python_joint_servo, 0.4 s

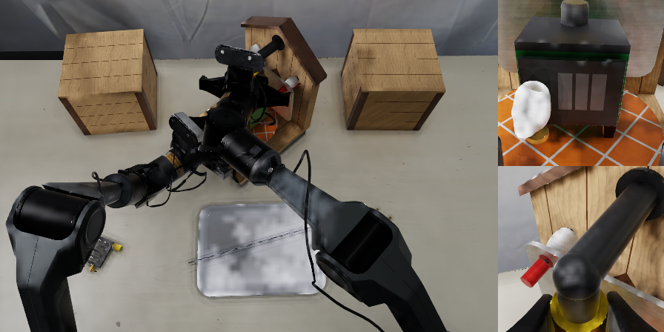R joints 46 134 -121 -60 59 83, 515 3 220, 87 -21 -44, -24 -97 0, 28. L joints -14 123 -56 41 -56 -20, 458 58 102, 65 -72 -22, -74 -67 2, 83. Camera 4 6 852, 45 0 -89, 0 -100 -1
right.servo_j([0.796, 2.334, -2.107, -1.051, 1.033, 1.442])
right.gripper.move(0.028)
left.servo_j([-0.248, 2.150, -0.971, 0.712, -0.969, -0.352])
left.gripper.move(0.083)

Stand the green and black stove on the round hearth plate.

right.servo_j([0.797, 2.336, -2.022, -1.096, 0.983, 1.533])
right.gripper.move(0.020)
left.servo_j([-0.236, 2.125, -0.978, 0.718, -0.995, -0.355])
left.gripper.move(0.084)
